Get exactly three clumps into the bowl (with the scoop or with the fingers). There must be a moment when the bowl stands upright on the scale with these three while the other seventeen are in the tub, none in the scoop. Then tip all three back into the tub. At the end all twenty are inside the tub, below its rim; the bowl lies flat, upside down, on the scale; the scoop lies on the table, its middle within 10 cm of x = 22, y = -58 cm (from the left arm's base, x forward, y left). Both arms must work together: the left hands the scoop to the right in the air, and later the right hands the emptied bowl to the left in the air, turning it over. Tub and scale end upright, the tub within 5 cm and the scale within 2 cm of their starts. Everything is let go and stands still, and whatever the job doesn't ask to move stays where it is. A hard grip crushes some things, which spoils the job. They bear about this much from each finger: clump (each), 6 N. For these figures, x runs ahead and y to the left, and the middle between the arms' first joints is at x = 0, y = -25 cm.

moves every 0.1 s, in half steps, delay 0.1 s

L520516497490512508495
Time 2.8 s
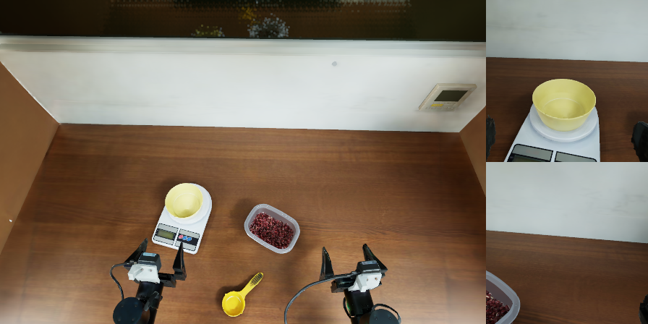C560 R563685294493506600600499507095 L449690300512512599599494489095

L542532492481524517495
L565546485469540526500
L583542476468552532500
L588528468472560535500
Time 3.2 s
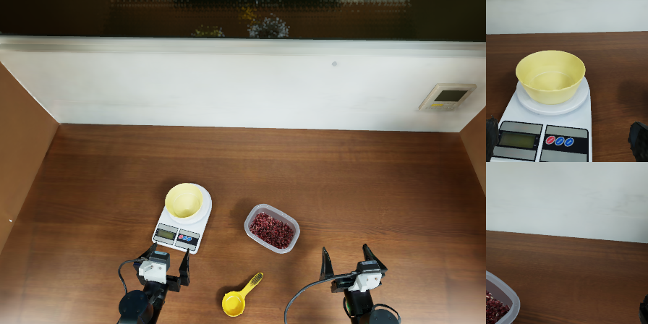C560 R563685294493506600600499507095 L454700298521529593598499479091

L588526462476564535500
L584524456480566533500
L582524450480568531500
L577522444479570529500
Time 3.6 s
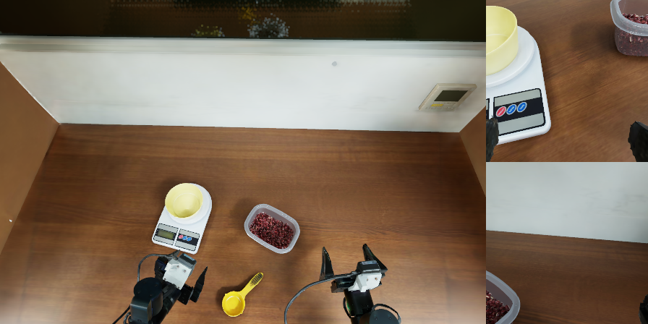C560 R563685294493506600600499507095 L467709290540553575586507449091

L573518440481572527500
L567516435483574525500
L565514431483574523500
L561510429483576519500
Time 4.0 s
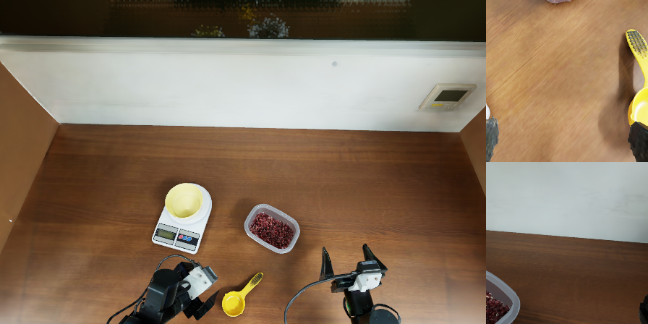C560 R563685294493506600600499507095 L476717279552572546561507421091

L554508427483574517500
L545500440487564511500
L538494452492552506500
L529486475498534500500
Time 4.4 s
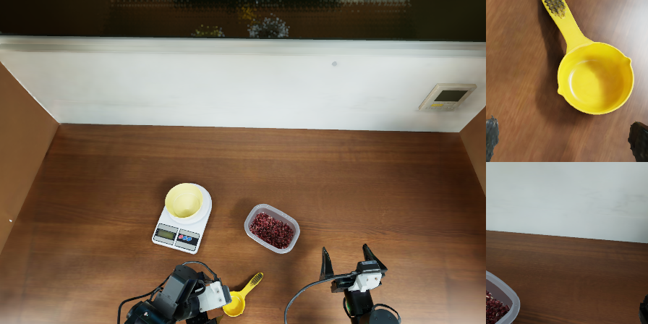C560 R563685294493506600600499507095 L482722267553583517531500405091

L523484489502522496500
L518482499504512494500
L516482501502510494500
L516480501502508492500
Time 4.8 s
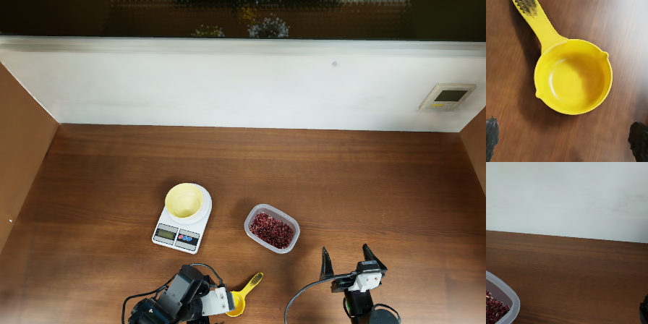C560 R563685294493506600600499507095 L483722265553584511522499402091

L516480501502508492500
L512484501502506494500
L508492500
L504496500
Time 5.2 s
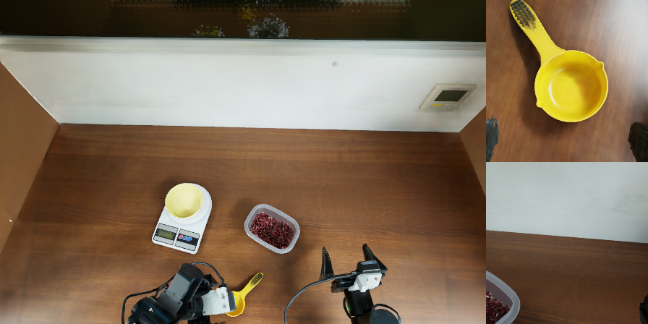C560 R563685294493506600600499507095 L485720265555583511519500402091

hold
hold
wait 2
L516520501
L532540502500504500500
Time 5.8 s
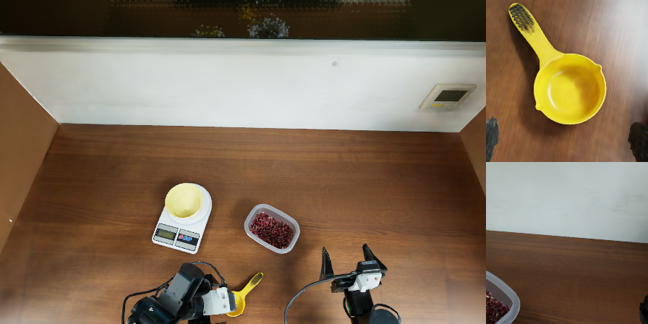C560 R563685294493506600600499507095 L486720265557582510518500402091

L534560498
L519580489491498510500
L507574488491494512500
L500562492493492510500
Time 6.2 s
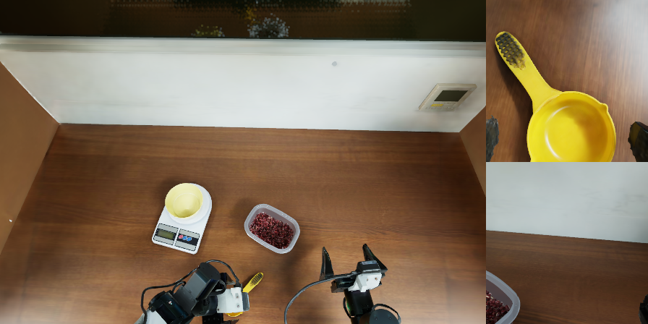C560 R563685294493506600600499507095 L495726266559580508511501401091

L488544493495490510500
L482534491495490510500
L480524493496492508500
L480522495498492506500
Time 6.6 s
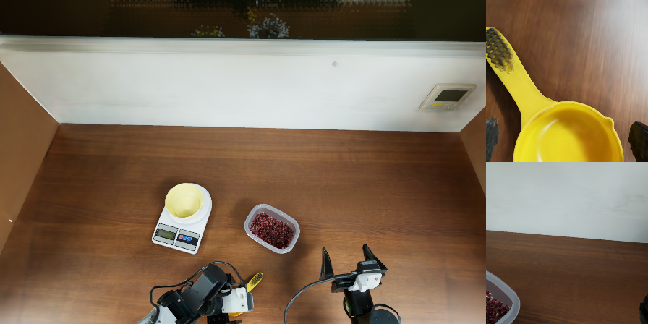C560 R563685294493506600600499507095 L497730266558581507512500401091

L480520495498492506500
L480520495498492506500
L486514497498494504500
L492508500
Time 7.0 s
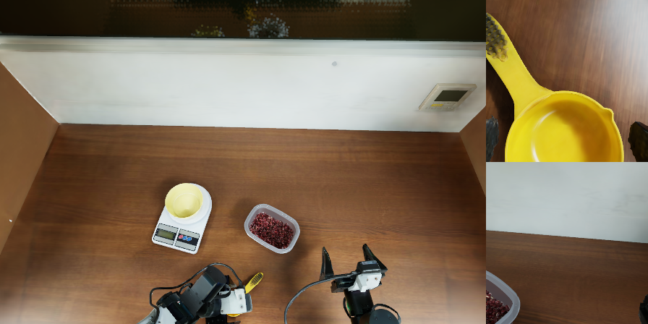C560 R563685294493506600600499507095 L495732265556582507514499401091

L496502502
hold
hold
hold
R490508500492492490460 L500500500500500500464
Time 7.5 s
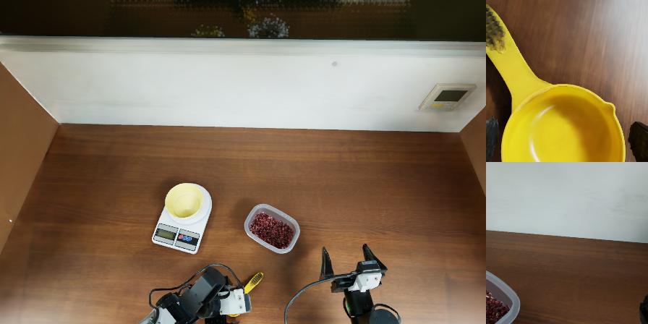C560 R563685294493506600600499507095 L494732265556583507514499401091

R478516499483484481460 L500500500500500500464
R462518498474470469481 L500498500500500500484
R450500495474460461500 L500498500500500500493
R442492493476450457500 L502498500500500500493
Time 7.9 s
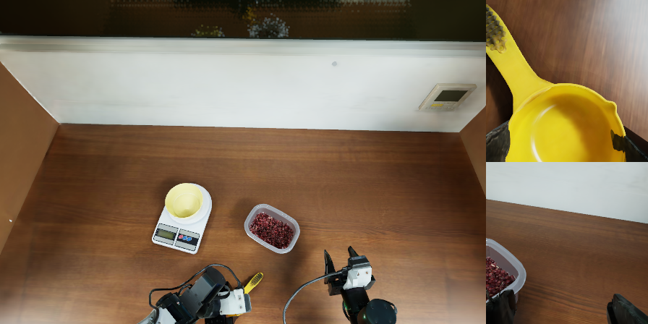C560 R560693294486524596598492516056 L494732265556583507515499401063

R439492491478444457500 L502500500500500500493
R437492489482436459500 L508470510511500489490
R433490489484430463500 L517440517521500479490
R431488487486426469500 L523408529531504470490
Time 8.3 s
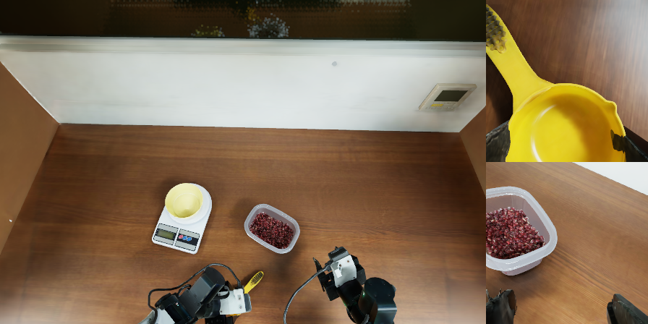C560 R553698292470549582588481544056 L495730266558580511515502401063

R431486485487424475500 L524400531531508470490
R429480486491420480500 L510410544515536489490
R427476488493418488500 L503414554502562504490
R427474490496416496500 L503418564497588512490
